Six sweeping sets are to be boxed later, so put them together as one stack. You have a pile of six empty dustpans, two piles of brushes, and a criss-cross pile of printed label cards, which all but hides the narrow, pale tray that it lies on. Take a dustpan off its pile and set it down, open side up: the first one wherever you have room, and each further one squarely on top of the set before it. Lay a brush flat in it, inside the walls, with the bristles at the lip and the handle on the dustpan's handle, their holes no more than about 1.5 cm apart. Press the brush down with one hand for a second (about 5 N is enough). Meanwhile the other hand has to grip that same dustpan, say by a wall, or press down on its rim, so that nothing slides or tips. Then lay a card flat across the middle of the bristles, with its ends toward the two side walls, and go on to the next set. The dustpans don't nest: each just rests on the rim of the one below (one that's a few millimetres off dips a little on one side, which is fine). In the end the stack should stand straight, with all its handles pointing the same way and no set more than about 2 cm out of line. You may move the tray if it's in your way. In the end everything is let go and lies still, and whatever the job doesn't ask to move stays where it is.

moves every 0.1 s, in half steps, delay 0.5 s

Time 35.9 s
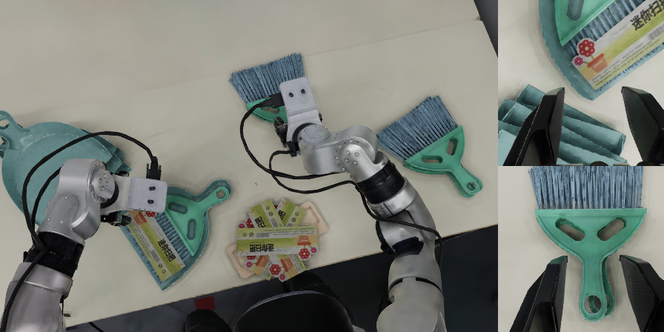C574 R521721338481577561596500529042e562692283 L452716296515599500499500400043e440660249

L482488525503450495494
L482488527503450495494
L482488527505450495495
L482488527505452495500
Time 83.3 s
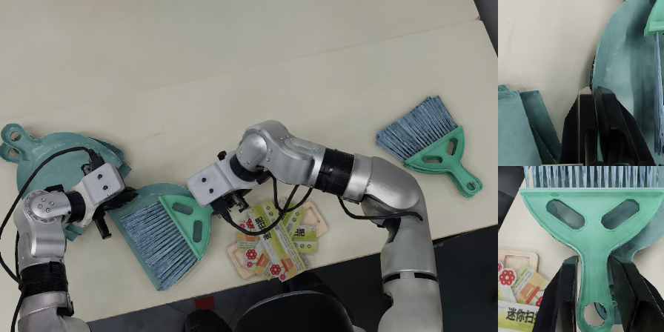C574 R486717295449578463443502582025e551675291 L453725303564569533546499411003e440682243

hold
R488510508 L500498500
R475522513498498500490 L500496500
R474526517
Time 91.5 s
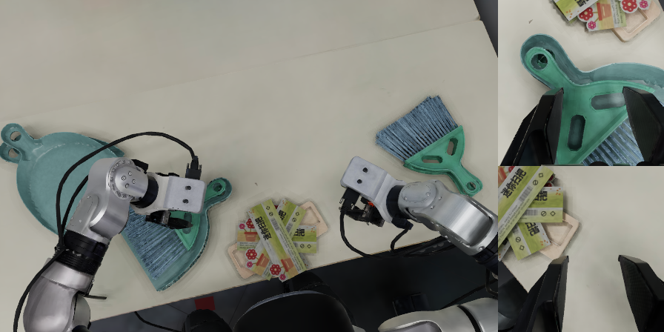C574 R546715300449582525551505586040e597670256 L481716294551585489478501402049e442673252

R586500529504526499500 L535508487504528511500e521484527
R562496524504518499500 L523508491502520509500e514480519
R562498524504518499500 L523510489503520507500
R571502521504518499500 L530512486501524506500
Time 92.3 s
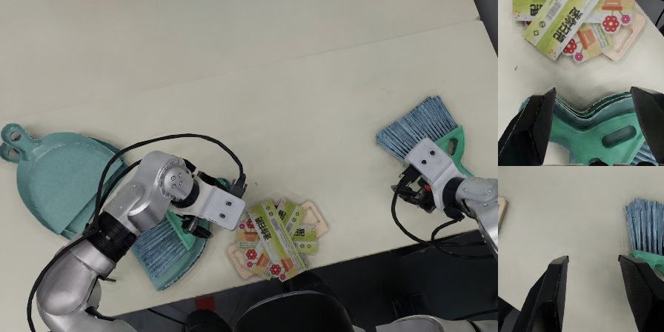C574 R567715308456580541570502571040e599672246 L491717290539589479453500412058e447670259

R588510519502520498500 L533510491506530510500e531482527
R565508514500514498500 L520510492505520507500
R557506512500512498500 L529514488505524507500
R553506511500510498500 L535514489507530508500
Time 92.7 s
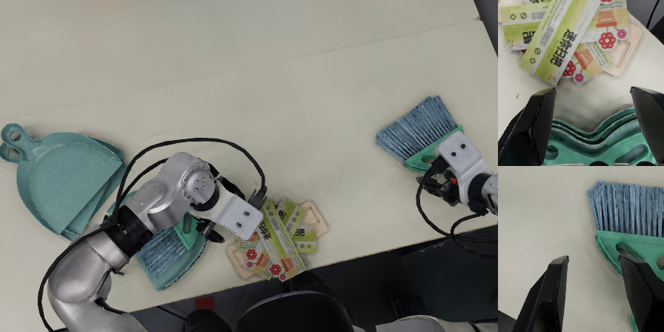C574 R579716311460580546577502563040e599673245 L496718288534591475441500419060e450669263

R547502510500508498500 L532512493507528508500
R528502504 L524510495509524508500
R512498501 L523510497509522508500e531486517
R506496501 L526510495509524508500e533484517
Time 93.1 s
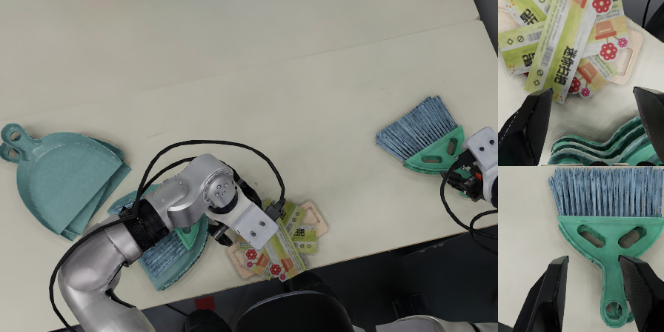C574 R590718314465579550583502555040e599673246 L501719287527593474431500428063e454667266

R504494501 L522512494505520505500
R504494501 L511510496502510502500
R506494501 L510508500503508503500
R504496501 L510506500505510503500
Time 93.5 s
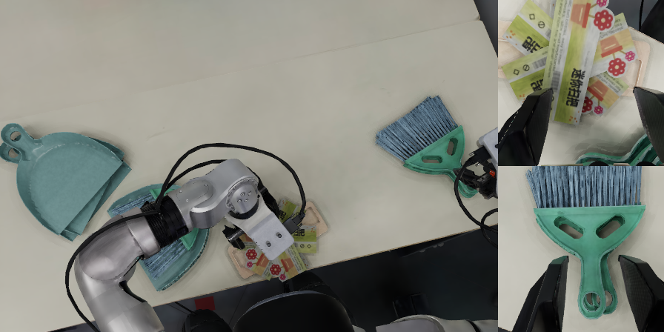C574 R596719315467579551585503552040e599673247 L508720285519595474419500441063e459667269

R502498500 L515506499505512503500
L514506501505512503500
L514508501505512503500e523488509
L507506504505508503500e517486506
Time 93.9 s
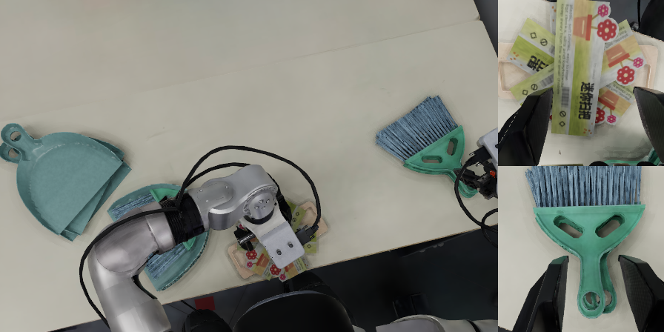C574 R596719315467580551585502552040e599673247 L511721283515595474414500449063e463666271

L502506502
L500506500
hold
hold
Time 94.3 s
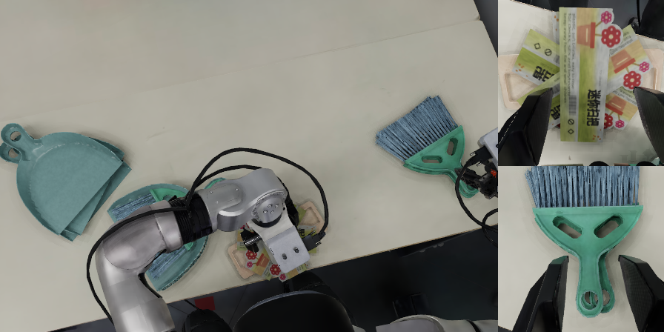C574 R596718315467580551585502552040e599673247 L513722283512596476410500455063e465665272

hold
hold
hold
L504514501
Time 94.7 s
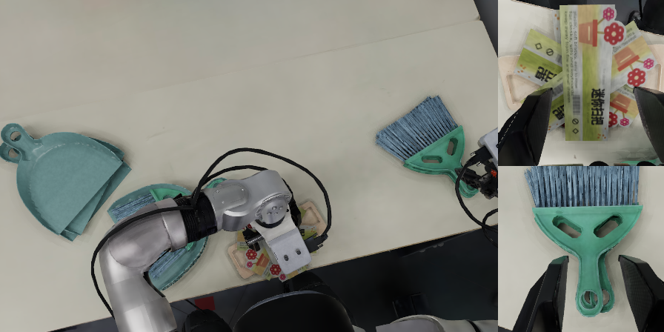C574 R596718315467580551585502552040e599673247 L514722283511597477410500457063e467664272

L507526504500502500500
L503536503
L499536504
L498530502
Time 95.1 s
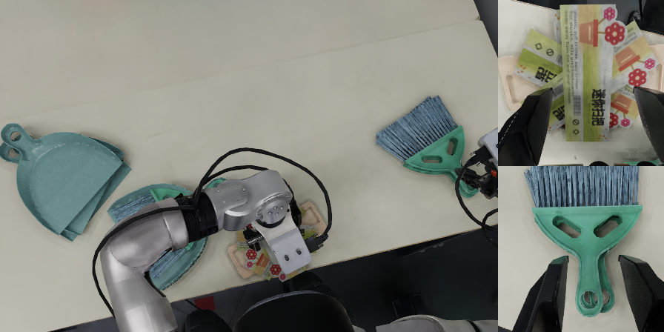C574 R596718315467580551585502552040e599673247 L514723283511597477410500457063e467665273

L498524502
L498516502
L498514502
L498508500
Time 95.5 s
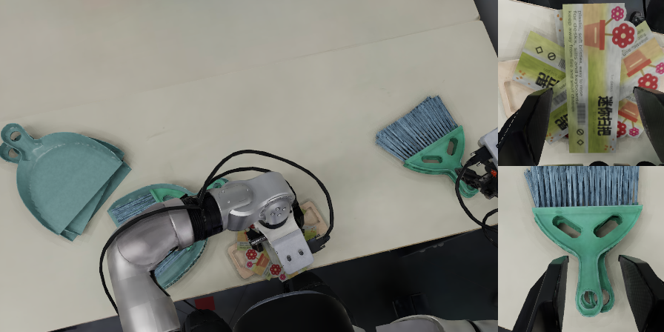C574 R596718315467580551585502552040e599673247 L515727283511596476410500457063e469667273

L498508500
L498508500500500502477
L498508500500500502477
L500508500500498500486
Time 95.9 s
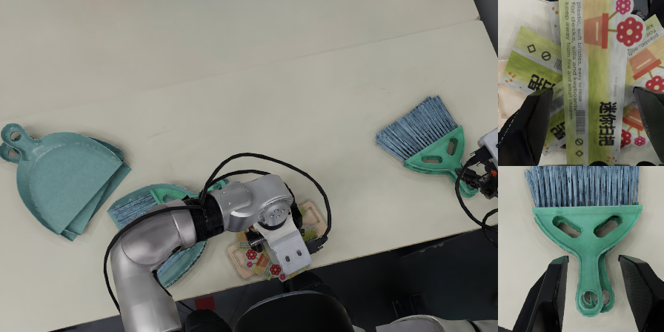C574 R596718315467580551585502552040e599673247 L515730284511597476409500458063e469669273

L500506500500498500494
L500506500500498500494
L498506500500498500494
L498500500500498500504
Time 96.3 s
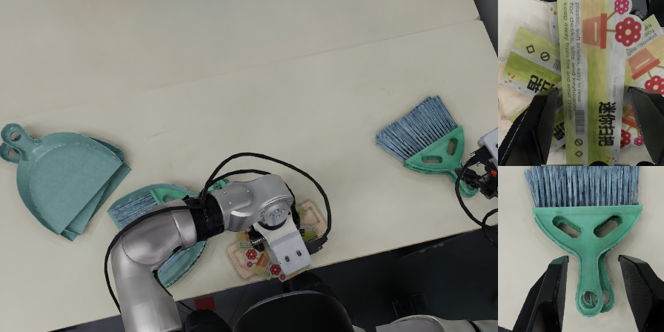C574 R596718315467580551585502552040e599673247 L515730284510596476409499459047e469669273

L500492500
L500468500
L500446500
L503454495
L504476493
L503494495
L502496498
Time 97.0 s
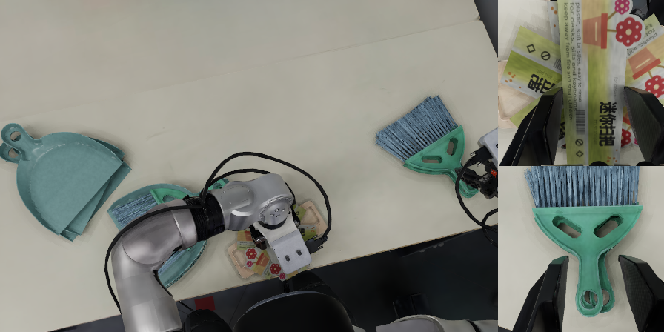C574 R596718315467580551585502552040e599673247 L514729284510597477410499457047e469668273

L502496498
L502496498
hold
hold
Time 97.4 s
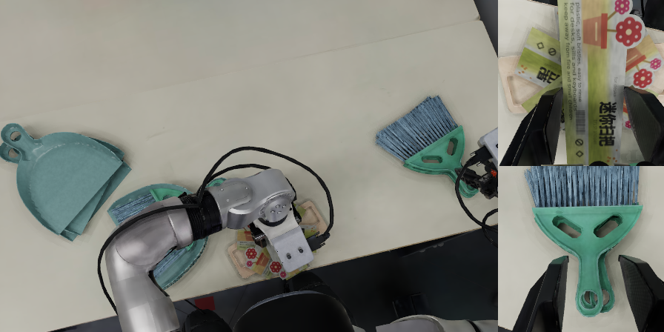C574 R596718315467580551585502552040e599673247 L514724284510597477410499457047e468665273

hold
hold
L476492499502498500500
L451486500503496503500
L429482497503494503500
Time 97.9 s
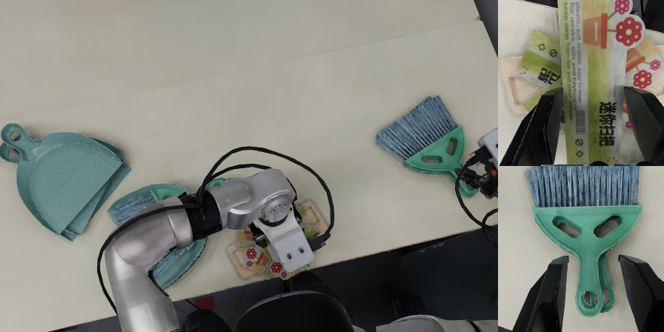C574 R596718315467580551585502552040e599673247 L515723284511597476410499457047e467664272

L426484494501498504500
L422486493501498504500
L422490493501498504500
L419492495501498504500
L422496493499498504500
L419500495497498503500
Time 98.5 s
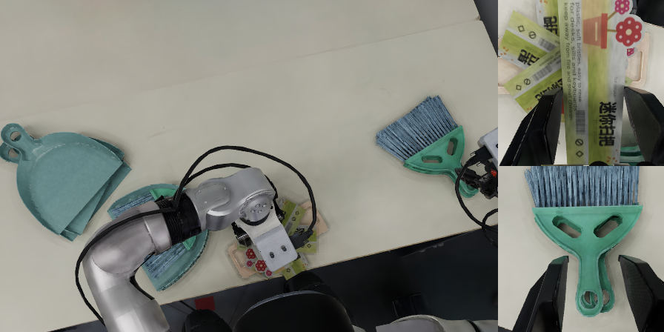C574 R596718315467580551585502552040e599673247 L504720284511597479412500452047e460662269

L417502494495496503500
L416504498495496503500
L416504500493494503500
L414504500494496501500e486496479
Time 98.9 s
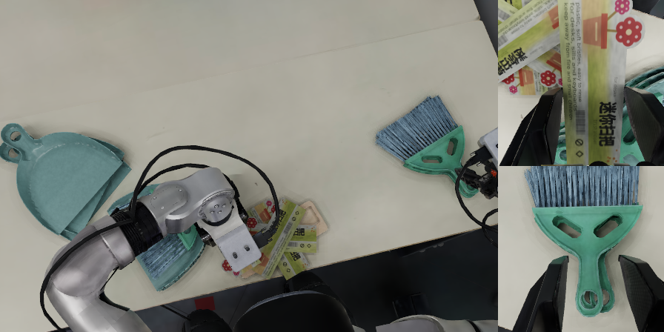C574 R596718315467580551585502552040e599673247 L490717284510598480414499449047e451659262

L416504500494494501500e491494486
L425504498492494498500
L435506498492494498500
L458518497494496499500
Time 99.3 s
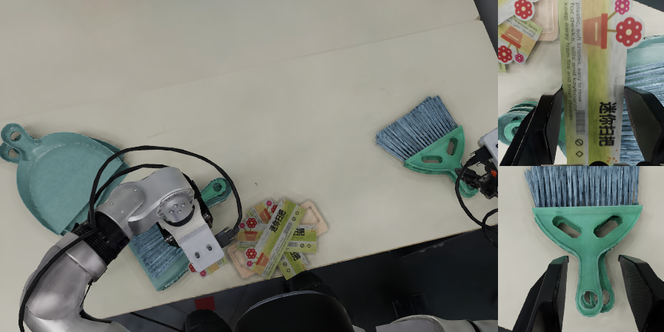C574 R596718315467580551585502552040e599673247 L476717284510597479415497447047e445659256

L477530495
L489534496
L492532498
L492524498
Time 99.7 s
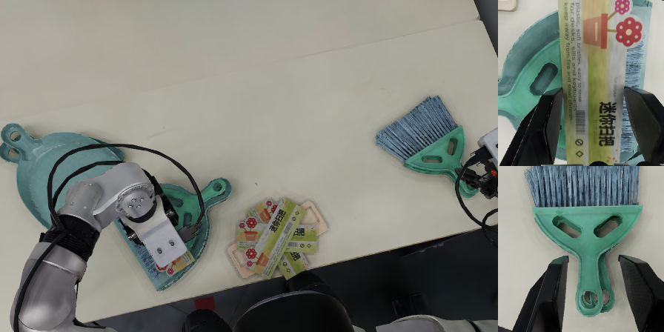C574 R596718315467580551585502552040e599673247 L464717285511597476417496445047e444659254

L493520496
L493512496e505494505
L495510495e505494505
L493508494
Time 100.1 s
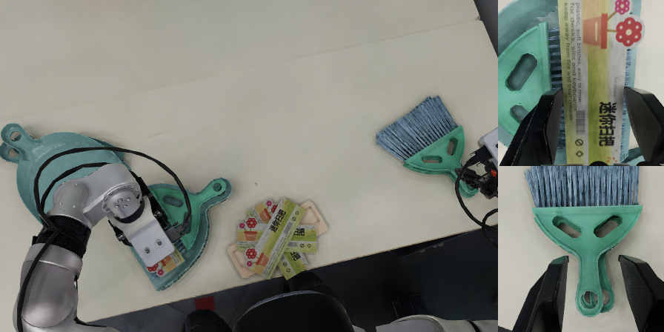C574 R596718315467580551585502552040e599673247 L462721284512596476417496444047e443661254

L495508493
L497506495496498501514
L497506495496498501510
L497504497498498502505
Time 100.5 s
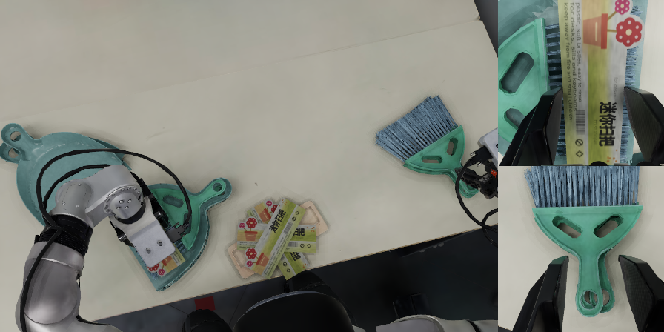C574 R596718315467580551585502552040e599673247 L461722285511596476417496445047e444661255

L497502497
hold
hold
hold
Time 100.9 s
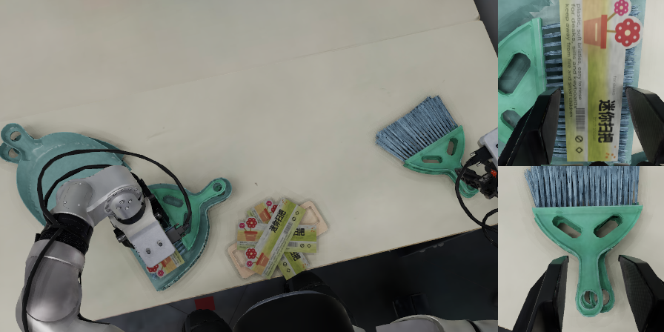C574 R596718315467580551585502552040e599673247 L461723284511596475417495444057e444661255

L498490500
L500480500
L502456500
L504438501
L504454499
L507478497
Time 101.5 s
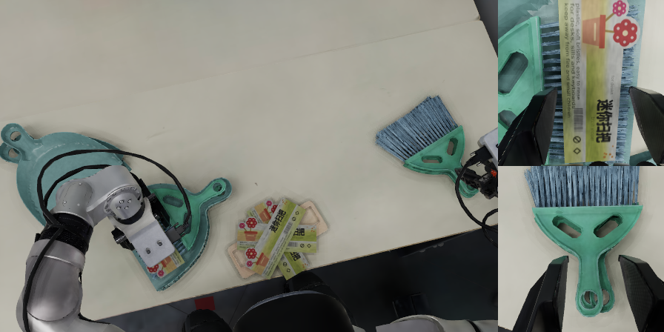C574 R596718315467580551585502552040e599673247 L461723284511596474417494444056e444660255

L504496499
L502496500
L502496502
L502496502
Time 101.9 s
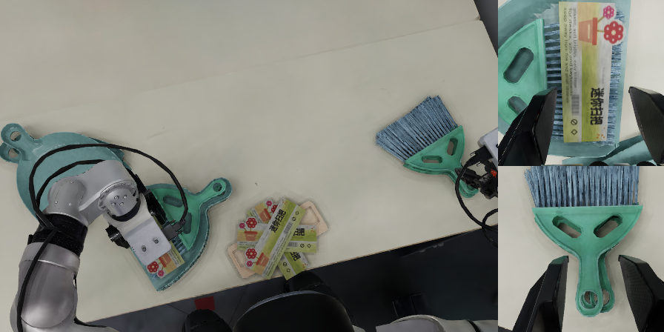C574 R596718315467580551585502552040e599673247 L460715284510596475418494443056e444658254

L502498502
hold
hold
L489500506502488500500
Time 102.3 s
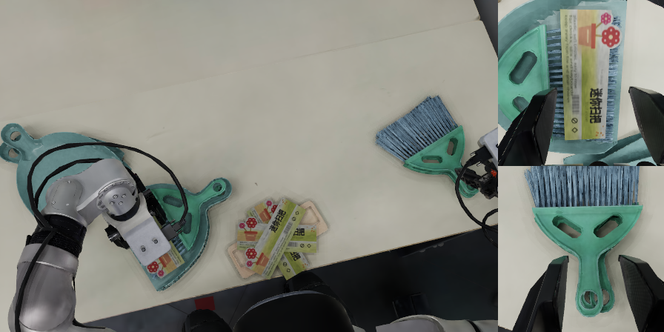C574 R596718315467580551585502552040e599673247 L460714284511596474418494444056e444657254

L476502509504476501500
L463504512504462501494
L456506513504456501494
L454506513502454500494
L455506511502452500500
L457506509500452500500
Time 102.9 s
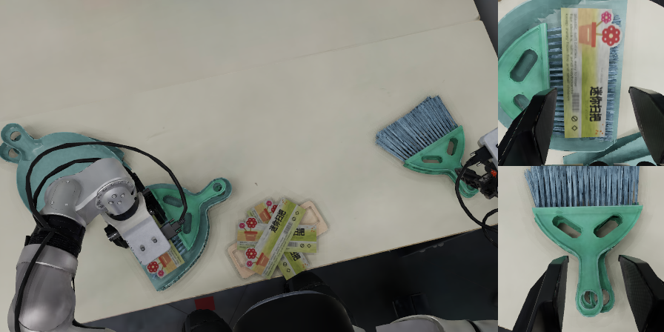C574 R596718315467580551585502552040e599673247 L459714285512596476420495440056e443657253

L459506510500452500500e497496493
L461506510498452500495
L459506508498450500495
L460506506498450498494
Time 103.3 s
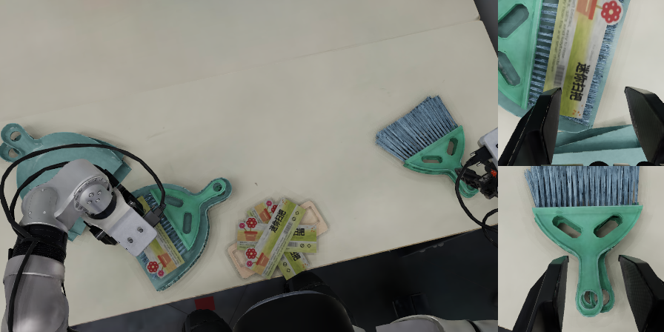C574 R596718315467580551585502552040e599673247 L452715286517597482438496421048e442657250

L460506506498450498500
L464504507499452496500
L464504507499452496500
L464502505501452496500
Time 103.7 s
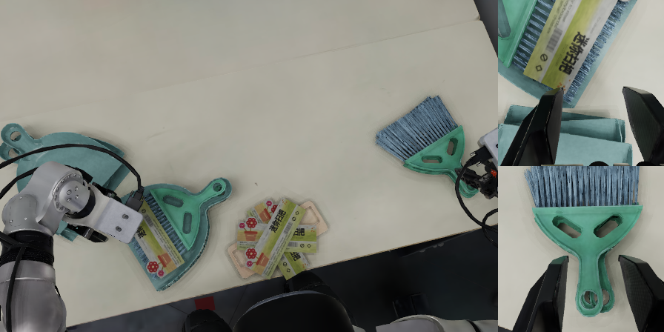C574 R596718315467580551585502552040e599673247 L445715288521597487462496408044e441657249

L466504505501450496500
L466504505499450496494
L468506505499452496494
L468504505501452496495
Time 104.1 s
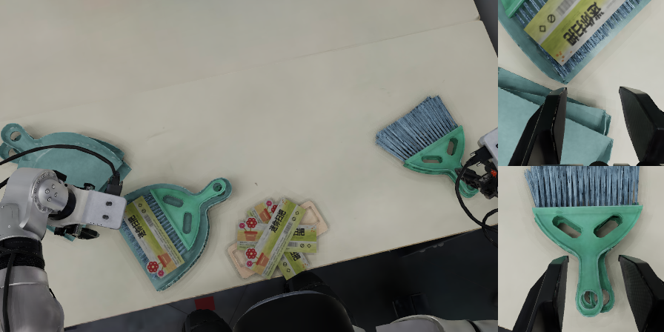C574 R596718315467580551585502552040e599673247 L440716289526596494488497401040e440658248

L471502504501452494500
L471504502501450494500
L473504502501452494500
L473504502501452494500
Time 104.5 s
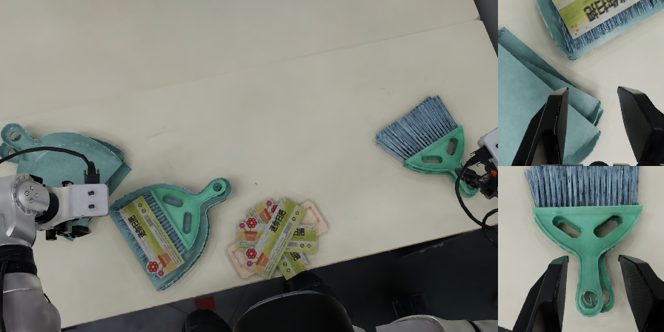C574 R596718315467580551585502552040e599673247 L435716290530595502516497401035e440658246

L475504503501454494500
L475504503503452495494
L475502503503452495494
L477502503506452493500
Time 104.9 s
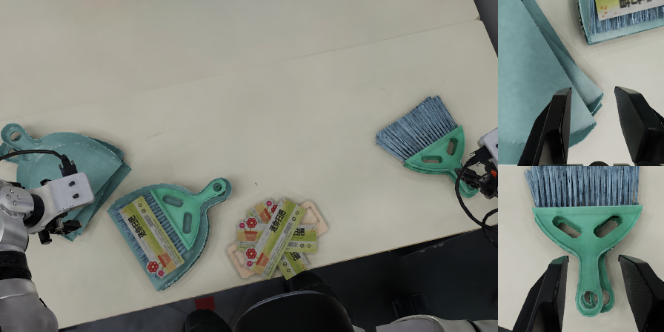C574 R596718315467580551585502552040e599673247 L430715292531594513543498410033e439658245

L478500506506454493500
L478500506507454495500
L479500504505454495500
L479500504507454495500
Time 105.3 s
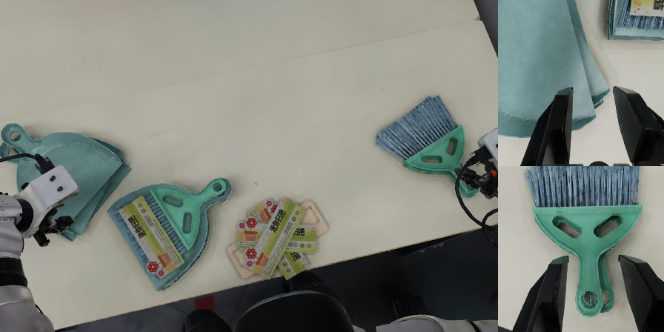C574 R596718315467580551585502552040e599673247 L426716292529593523566498425028e438658243

L481498504507454495500
L481498502507454497500
L481498502507454497500
L481500502509456498500
